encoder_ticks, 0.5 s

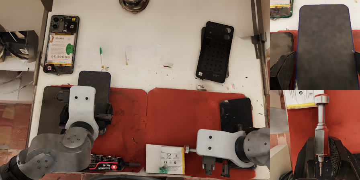R joints -41 -100 56 -41 41 28 37, 161 -162 39, 3 37 -93, 100 -9 -1, 17. L joints -20 42 -27 -41 -94 43 80, 261 107 36, 70 -1 -72, -2 -100 -1, 77. Camera 97 -1 676, 30 1 -95, 4 -100 0
1582,909,2690,1578,2516,2371,2473,17,1815,2525,1746,1587,976,2542,2961,77

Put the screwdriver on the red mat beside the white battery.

1642,842,2733,1555,2480,2277,2432,3,1858,2521,1728,1547,1003,2537,2970,67
